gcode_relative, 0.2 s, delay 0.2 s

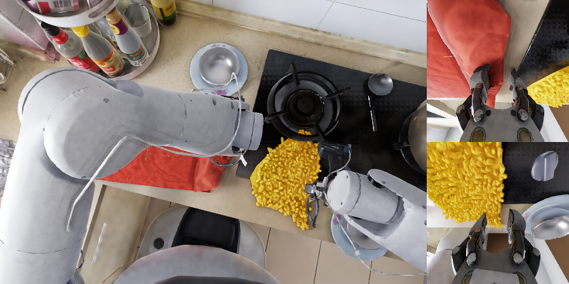R 283 -231 62, 3 -1 -100, 0 -100 1, 45. L 355 21 14, 0 0 -100, 10 -99 0, 43. Camera 230 40 807, 16 4 -99, 24 -97 0

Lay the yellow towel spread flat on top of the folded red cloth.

T1 G91 G1 X0.0 Y0.0 Z0.0 A0.0 B0.0 C0.0 S46.2
T2 G91 G1 X0.3 Y-1.7 Z2.2 A0.0 B0.0 C0.0 S43.8
